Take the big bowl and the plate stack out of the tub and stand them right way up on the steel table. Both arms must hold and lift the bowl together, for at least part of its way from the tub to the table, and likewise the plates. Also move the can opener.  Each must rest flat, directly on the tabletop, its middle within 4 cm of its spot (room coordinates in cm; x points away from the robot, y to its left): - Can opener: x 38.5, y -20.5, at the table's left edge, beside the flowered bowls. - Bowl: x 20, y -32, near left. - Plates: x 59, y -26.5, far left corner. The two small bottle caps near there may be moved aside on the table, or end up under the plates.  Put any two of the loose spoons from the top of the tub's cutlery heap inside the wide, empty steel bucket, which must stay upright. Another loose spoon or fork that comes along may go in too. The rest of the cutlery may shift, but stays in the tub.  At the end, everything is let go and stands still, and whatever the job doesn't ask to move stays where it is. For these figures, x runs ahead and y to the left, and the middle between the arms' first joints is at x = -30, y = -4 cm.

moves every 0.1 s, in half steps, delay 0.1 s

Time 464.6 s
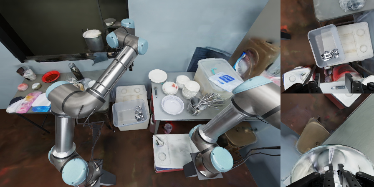C551 R727708376518597518430500572013 L480648430500600499510501600053

R480550501
R488526500
R492514501
R496508501
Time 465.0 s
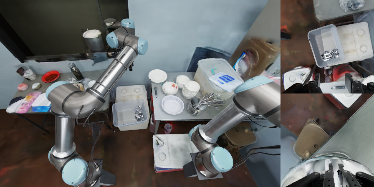C551 R725716376518597518430500572013 L480648430500600499510501600053

hold
hold
hold
R502496500
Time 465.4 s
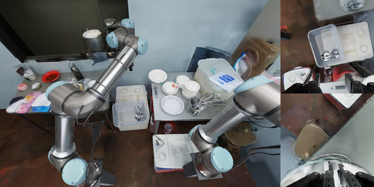C551 R724717377518597518430500572013 L480648430500600499510501600053

R502496500
R502496500
R502496500
R502496500
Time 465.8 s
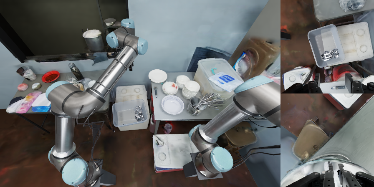C551 R724717377518597518430499572013 L480648430500600499510501600053

hold
R500498500500500498529
R500500500500500498529
R500500500500500500529
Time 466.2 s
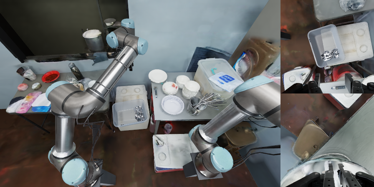C551 R724717377518597518430500572013 L480648430500600499510501600053

R498502500500500500529
R498502500500500500523
R498502500500500500507
hold
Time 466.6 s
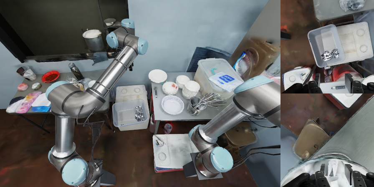C551 R725717376518597518430500572042 L480648430500600499510501600053

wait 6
R500470498
R500440498
R501410496
R501390496
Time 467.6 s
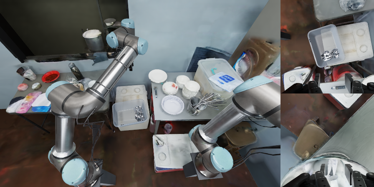C551 R724714376518597518430500572042 L480648430500600499510501600053

R503382493
R503378491
R500370486
R499364482
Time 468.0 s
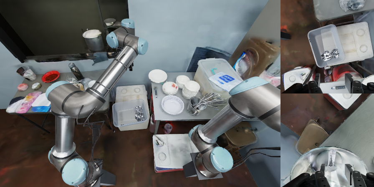C551 R724701376518597518430500572042 L480648430500600499510501600053

R494356477
R492350471
R489354467
R487358466
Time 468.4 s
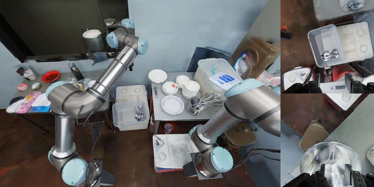C551 R724684373518597518430500572042 L480648430500600499510501600053

R487382470
R490404475
R493434483
R496460488
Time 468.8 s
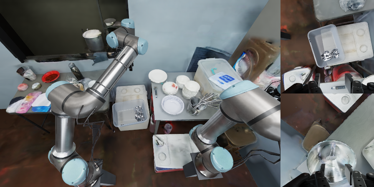C551 R722670370518597518430500572042 L480648430500600499510501600053

R499478494
R499488496
R502492498
R502494500
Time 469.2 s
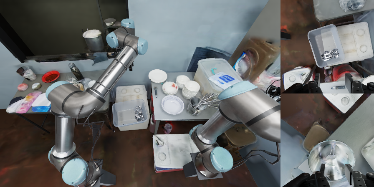C551 R722666369518597518430500572042 L480648430500600499510501600053

R502496500
hold
hold
hold
